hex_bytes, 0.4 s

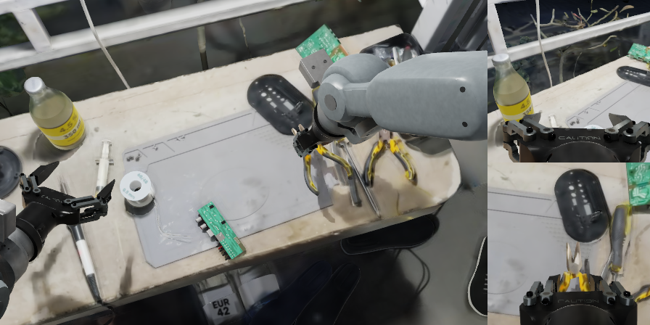R 127 886 392, -7 99 15, 88 -1 47, 45. L -260 801 312, 26 58 77, 95 -1 -32, 101. Camera 965, 0 93 38, 100 0 0

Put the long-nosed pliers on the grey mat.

94B4F7A4C8058037F6FFF800800800800800800000
